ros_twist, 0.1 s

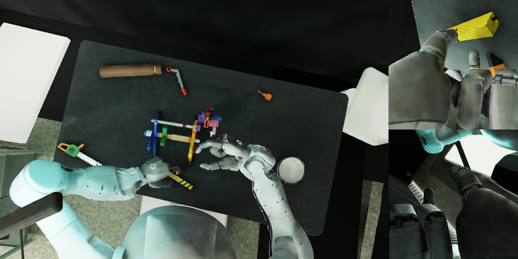R 334 -17 293, -46 88 6, -88 -45 -16, 37, tips -52 -73 200, -48 -118 200, -27 -79 96, -7 -82 91, 12 -87 82. L 227 71 38, -19 -46 -87, 92 -38 0, 32, tips -52 74 195, -50 115 195, -26 78 96, -7 82 92, 11 86 82. Camera 381 10 1287, 4 1 -100, 16 -99 0

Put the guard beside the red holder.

right_twist: {linear: {x: 0.000, y: 0.000, z: 0.000}, angular: {x: 0.00, y: 0.00, z: 0.00}}
right_gripper: {position: 0.039}
right_thumb: {thumb_x: 0.000, thumb_y: 0.000, thumb_z: 0.000}
right_index: {index_x: 0.000, index_y: 0.000, index_z: 0.000}
right_middle: {middle_x: 0.000, middle_y: 0.000, middle_z: 0.000}
right_ring: {ring_x: 0.000, ring_y: 0.000, ring_z: 0.000}
right_little: {little_x: 0.000, little_y: 0.000, little_z: 0.000}
left_twist: {linear: {x: -0.012, y: 0.000, z: -0.019}, angular: {x: 0.00, y: 0.00, z: 0.00}}
left_gripper: {position: 0.034}
left_thumb: {thumb_x: 0.000, thumb_y: 0.000, thumb_z: 0.000}
left_index: {index_x: 0.000, index_y: 0.000, index_z: 0.000}
left_middle: {middle_x: 0.000, middle_y: 0.000, middle_z: 0.000}
left_ring: {ring_x: 0.000, ring_y: 0.000, ring_z: 0.000}
left_little: {little_x: 0.000, little_y: 0.000, little_z: 0.000}
